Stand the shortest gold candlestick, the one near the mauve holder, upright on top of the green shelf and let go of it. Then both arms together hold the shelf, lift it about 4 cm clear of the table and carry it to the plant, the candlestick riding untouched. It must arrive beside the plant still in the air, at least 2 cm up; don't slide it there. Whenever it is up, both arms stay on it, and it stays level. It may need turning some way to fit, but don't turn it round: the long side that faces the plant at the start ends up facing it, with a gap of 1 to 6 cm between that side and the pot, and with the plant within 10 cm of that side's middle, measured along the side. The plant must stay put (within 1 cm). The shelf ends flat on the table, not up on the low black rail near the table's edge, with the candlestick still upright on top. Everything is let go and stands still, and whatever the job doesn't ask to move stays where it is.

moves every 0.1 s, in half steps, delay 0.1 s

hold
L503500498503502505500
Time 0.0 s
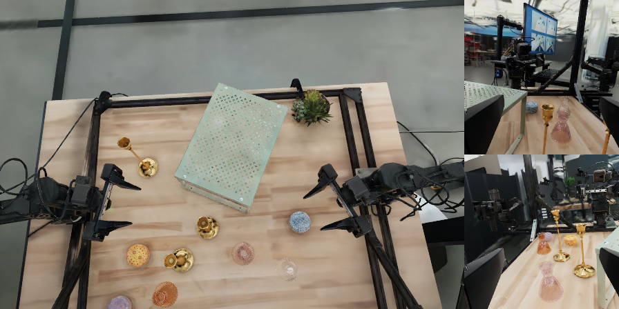C572 R547693278409495459459515590081 L441689281598486488487493401081

L507500496506502510500
L510498494511504517500
L515498493513506520500
L520498494515508524500
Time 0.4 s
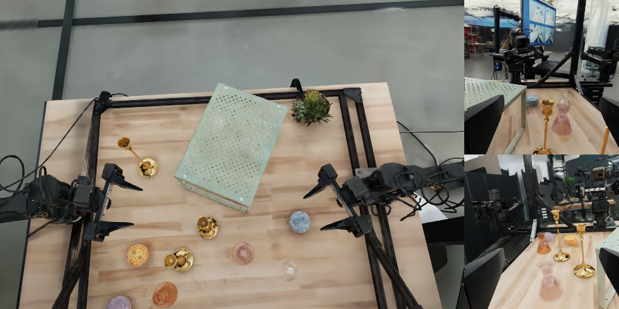C572 R547693278409495459459515590081 L443689281599497486486498401081

L524500489516512525500
L528500492517512527500
L533504493517514530500
L541506493517518530500
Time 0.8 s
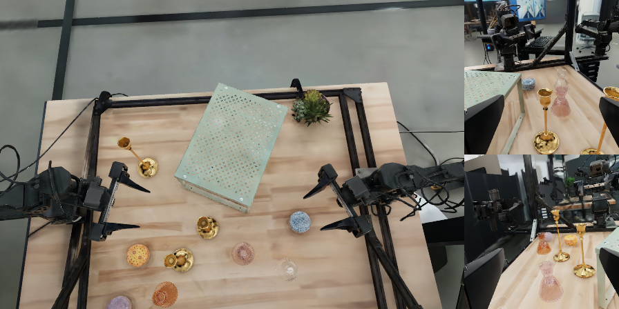C572 R547693278409495459459515590081 L448689279596518478477506403081

L543512494515520531500
L546514494514520529500
L550518497512520530500
L551526498509522530500
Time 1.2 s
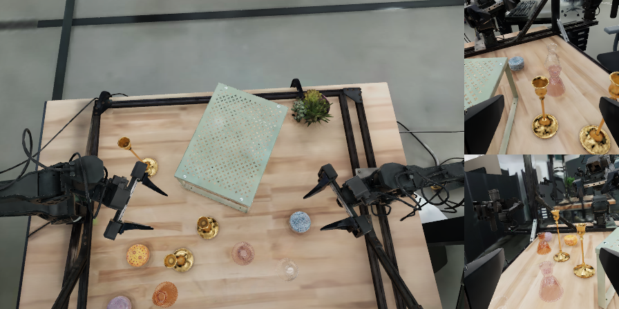C572 R547693278409495459459515590081 L458693278585542469462508408081

L548526498507522526500
L547528499505522523500
L545530500503520519500
L540532500502518518500
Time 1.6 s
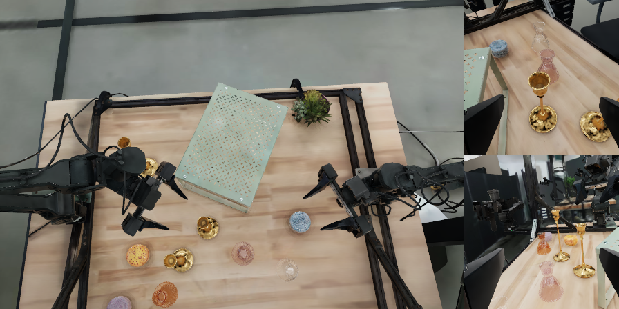C572 R547693278409495459459515590081 L467699278572556458448504415081

L533530500500516514500
L526524500500514512500
L522518500500510507500
L513512501500504504500
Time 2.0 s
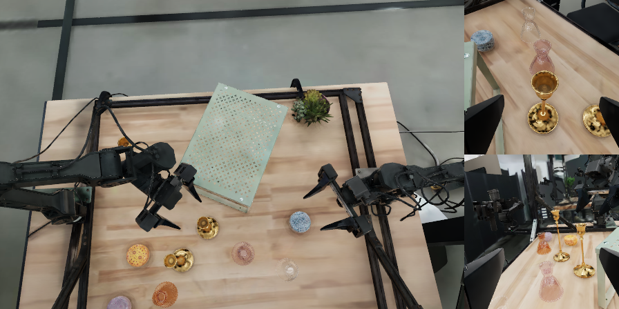C572 R547693278409495459459515590081 L473703278563561453441499420081

L504506500
hold
hold
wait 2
L507504496500500500469
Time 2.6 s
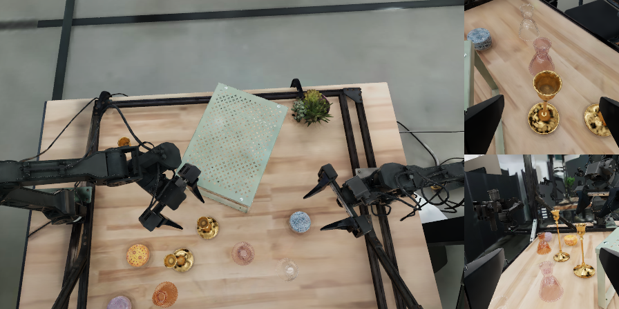C572 R547693278409495459459515590081 L474704278562562452440498420081

L512510492500500500469
L515512490500500500479
L513510491
L513510494
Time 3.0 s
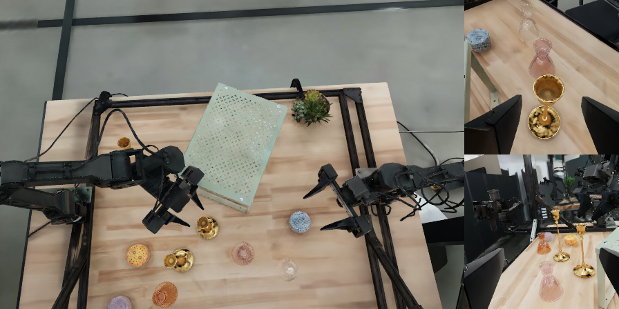C572 R547693278409495459459515590081 L476706276562562452440499420050

L511510495
L508506495
L506504494
L506506494
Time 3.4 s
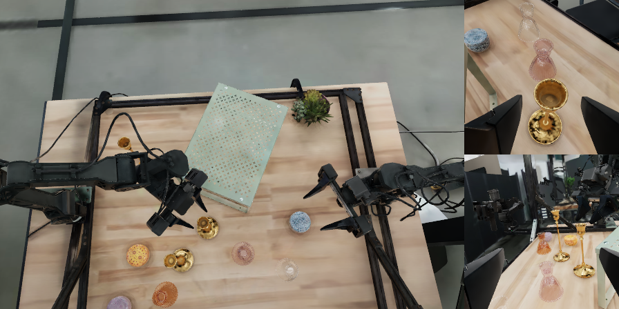C572 R547693278409495459459515590081 L478708275562562452439499420050

L507506496
L507506496
L506506494
L506508494
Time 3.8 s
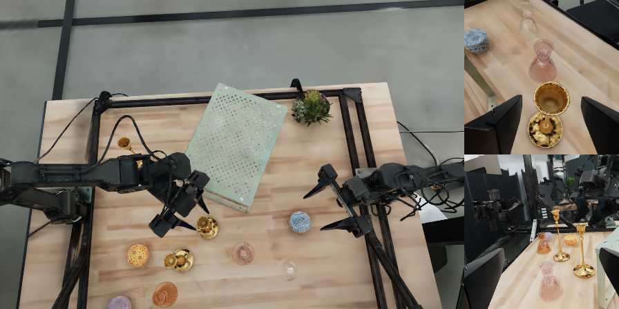C572 R547693278409495459459515590081 L479709274562562452439499420050

L505508497
L505508497
L505506497
L506506494
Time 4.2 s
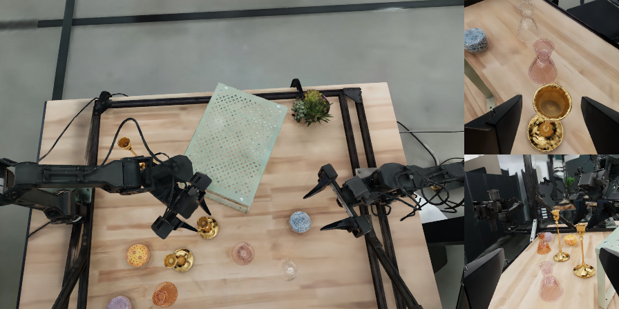C572 R547693278409495459459515590081 L480711274562562452439499420050

L506506494
L506506494
L503504498
hold
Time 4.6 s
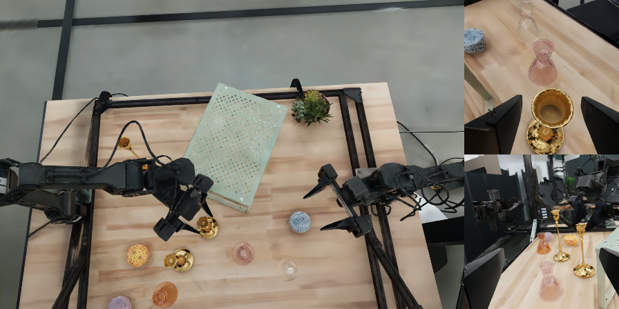C572 R547693278409495459459515590081 L481712272562562452439499420050

hold
hold
hold
L500500500498500501460
L500500500500500500460
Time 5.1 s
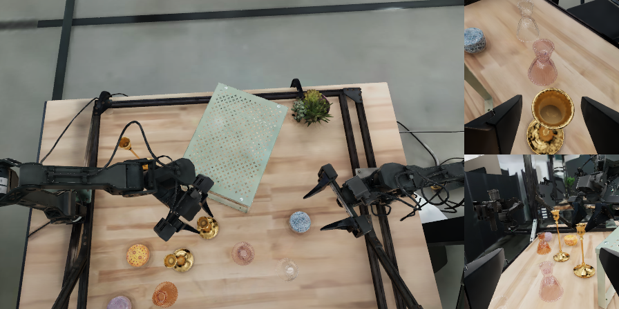C572 R547693278409495459459515590081 L481712273562562452440498420044

L500500500500500500462
L499500498500502500468
L500500500500500500468
L500498500500500500468
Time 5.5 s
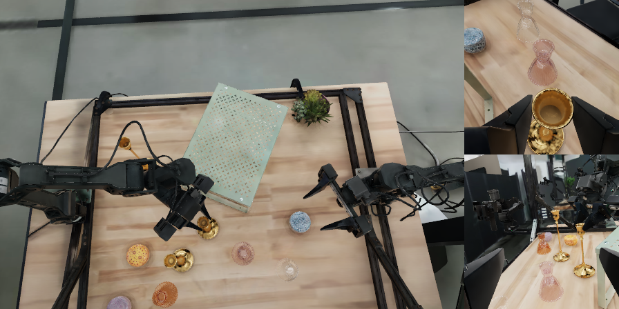C572 R547693278409495459459515590081 L481712272561562452439498420032

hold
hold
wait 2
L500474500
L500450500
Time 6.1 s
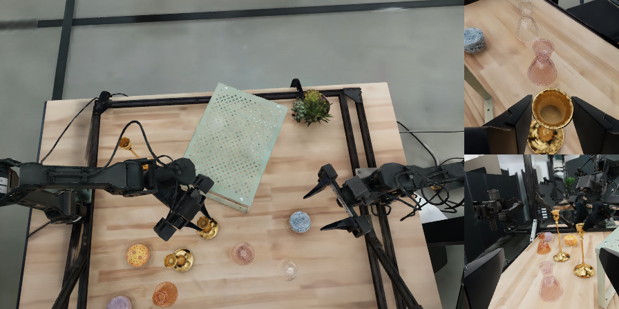C572 R547693278409495459459515590081 L481711272561563452439498420032

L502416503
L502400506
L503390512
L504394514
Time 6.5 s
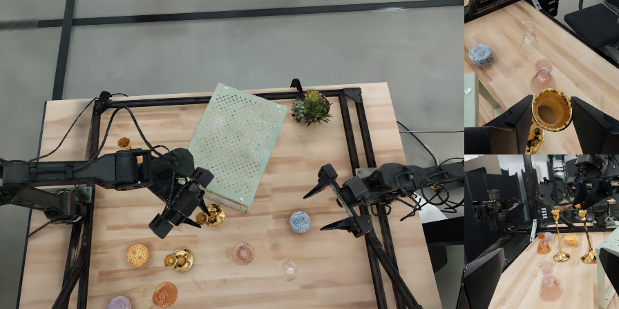C572 R547693278409495459459515590081 L482692274561562452439498420018

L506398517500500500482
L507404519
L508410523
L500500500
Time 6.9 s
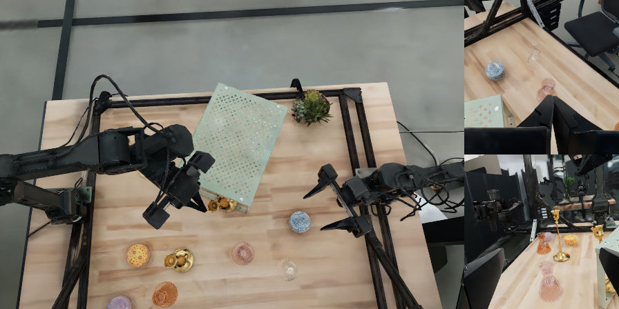C572 R547693278409495459459515590081 L484674277561562452440498420000

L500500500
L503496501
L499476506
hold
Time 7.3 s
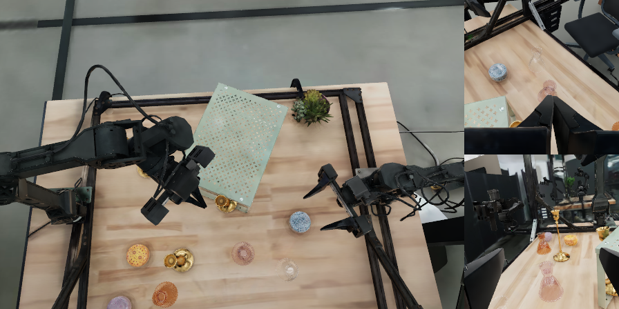C572 R547693278409495459459515590081 L484672278561563452440498420000

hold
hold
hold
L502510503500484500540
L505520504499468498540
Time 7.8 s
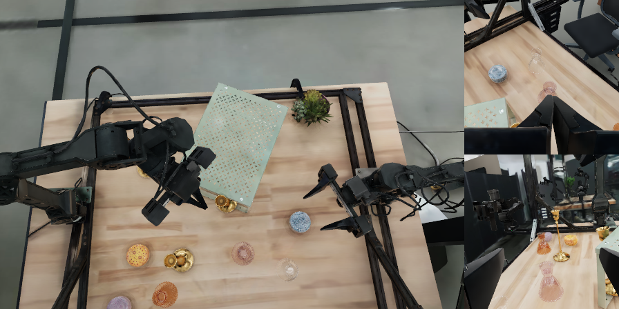C572 R547693278409495459459515590081 L484672278562562453441498419009

L507524503499460498540
L505524504502460499540
L505524504502460499539
L505524504501460497525
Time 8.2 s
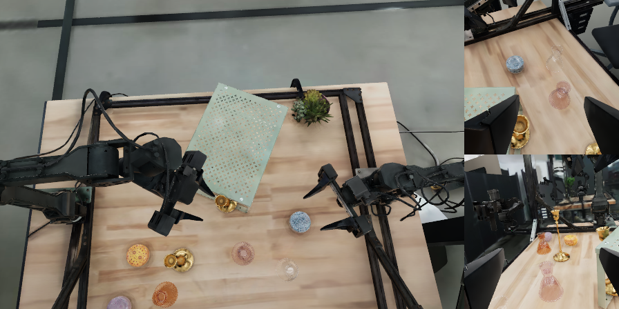C572 R547693278409495459459515590081 L485678279573563474467500406071

L505524504501460497509
L503524505501460497500
L503524505499460498500
L503524505500460500500
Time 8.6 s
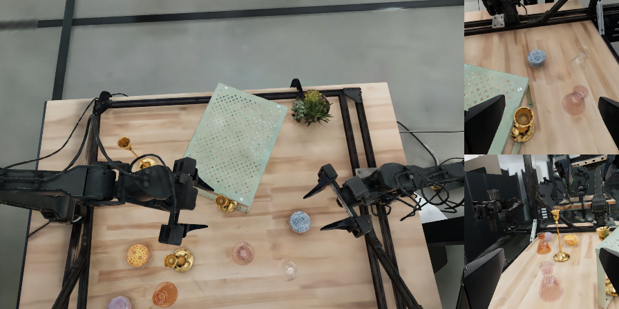C572 R547693278409495459459515590081 L486683279579562495494501400079

L502524503500460500500
L503526505502460499500
L503526505501460497500
L503526505501460497500
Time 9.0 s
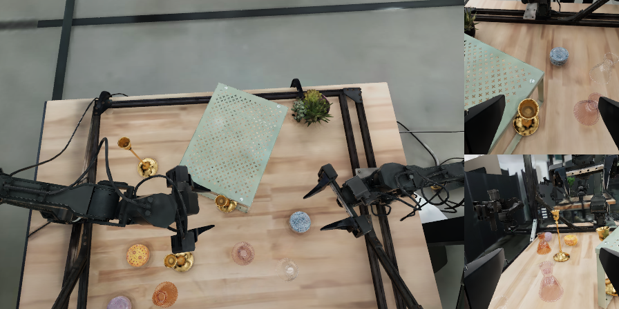C572 R547693278409495459459515590081 L486688280577561518521502402079

L502524503499460498500
L502524503500460500500
L504524502502460499500
L503524505502460499500
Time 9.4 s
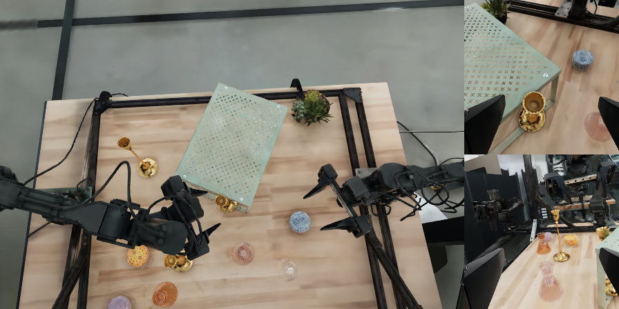C572 R547693278409495459459515590081 L487692280571560537544502410079

L502514503499476498500
L501512502499478498500
L501516502500476500500
L501516502502474499500
